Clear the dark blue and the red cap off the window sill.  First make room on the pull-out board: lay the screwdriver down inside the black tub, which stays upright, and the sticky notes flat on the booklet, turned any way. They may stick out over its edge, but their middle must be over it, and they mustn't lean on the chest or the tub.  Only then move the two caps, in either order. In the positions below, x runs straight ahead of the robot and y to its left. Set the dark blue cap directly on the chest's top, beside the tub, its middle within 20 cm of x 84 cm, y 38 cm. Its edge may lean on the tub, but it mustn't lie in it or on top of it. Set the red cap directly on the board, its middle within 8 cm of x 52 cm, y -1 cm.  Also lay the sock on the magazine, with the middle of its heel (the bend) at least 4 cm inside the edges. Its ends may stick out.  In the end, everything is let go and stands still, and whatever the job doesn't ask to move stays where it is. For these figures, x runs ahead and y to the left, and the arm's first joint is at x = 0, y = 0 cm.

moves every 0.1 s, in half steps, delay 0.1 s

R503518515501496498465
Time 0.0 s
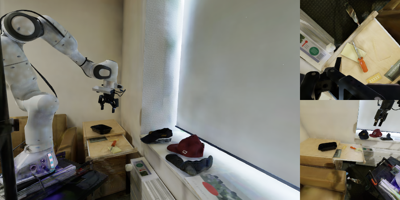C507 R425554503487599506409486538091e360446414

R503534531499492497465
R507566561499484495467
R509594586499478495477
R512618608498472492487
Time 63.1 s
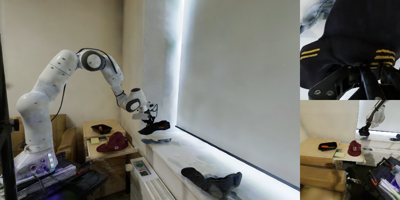C507 R499589545532587539414509550017e412470458

R288486448496496502490
R286490463497494501490
R293488492499492502490
R302488512499490502490
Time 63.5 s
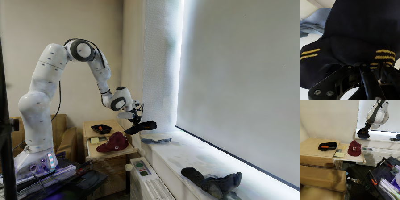C507 R471588541529588539413507548017e398459456

R317488539500488500490
R329488557503488499490
R342492580503486499490
R352496595503484499490
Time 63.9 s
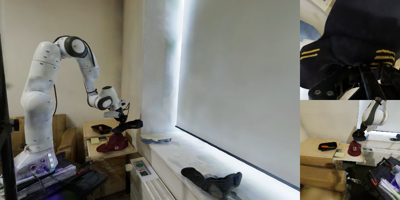C507 R443588549525588541410506543017e385455459

R362500605502484501490
R369502614502482501490
R377508623502482501490
R378514629502482501490
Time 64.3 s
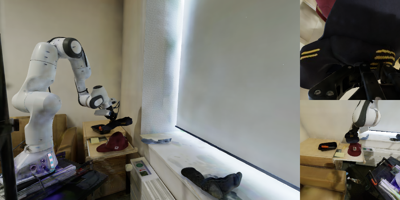C507 R420586564521587545406505535017e374455466

R379520631500484500490
R378524633499482502490
R376524637499482502490e446550575
R376524637499482502490
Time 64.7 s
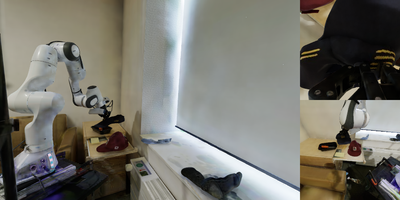C507 R400587582516586549404503526017e366459474

R379524636499484502490
R378526638497482501490
R375526638497482501490
R374528640497482501490
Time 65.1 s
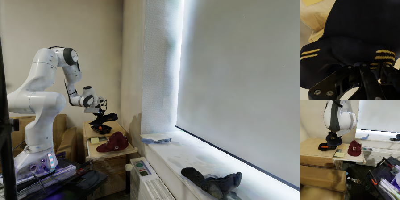C507 R379588600511585552402501518017e358465483

R373528642498482499490
R375528643498482499490
R375530643498482499490
R374530645499482497490
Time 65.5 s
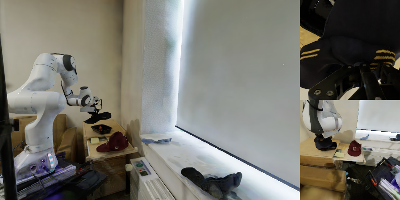C507 R359589618505585553400500509017e350475491

R376530646499482497490
R375532647499480497490e471640571
R389544635500482496490
R403556622502484497490
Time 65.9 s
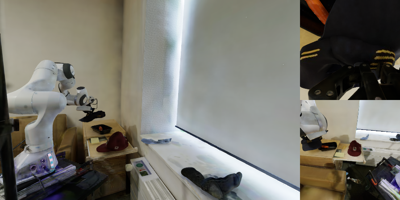C507 R339590637499584554400498501017e344488498

R436580592500490496490
R462598566499492497490
R485604542
R499602527
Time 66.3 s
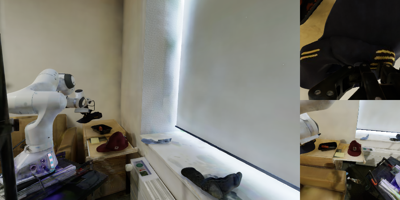C507 R328598648496583555400499495017e341505504

R505594519
R507586516
R507572516
R505562515
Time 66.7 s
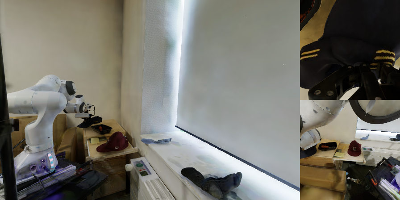C507 R327611649497584554400499495017e341516507

R504548514
R505540512
R506528510
R507522508
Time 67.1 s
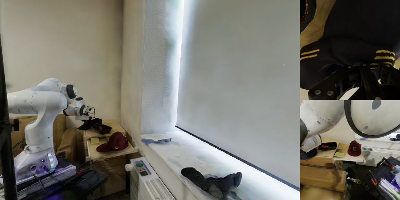C507 R327616650496584554400499495017e341522507

R509520505
R508520502
R508520502
R508520502
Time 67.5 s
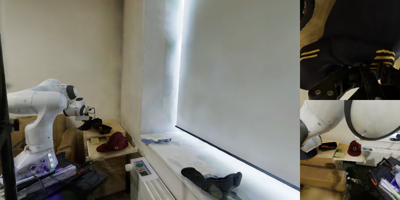C507 R327616650496584555400499494017e342524508

R509518500
R507516499
R504512498
R502510497
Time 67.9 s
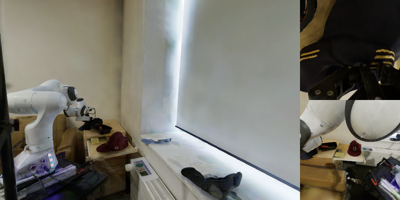C507 R328617651496583555400499494017e343525508

R501510494
R501510494
R499508493
R499508493
R499508493
R501508494
R501508494
R501508494
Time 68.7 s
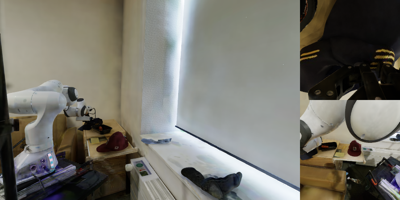C507 R328618651496583555400499494017e343526508

R501508494498500499539
R501508494498500499539
R501506494498500499539
R499498497500500500530
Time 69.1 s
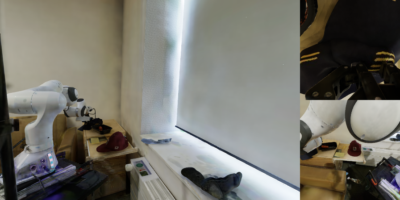C507 R328619651496584554400499494031e343526508

R496474491500500500521
R493450484500500500512
R497410461
R501370441
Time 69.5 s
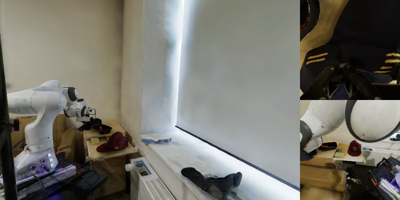C507 R328619650497585553400499494056e343524508

R506350416
R512346394
R514370391
R517398393
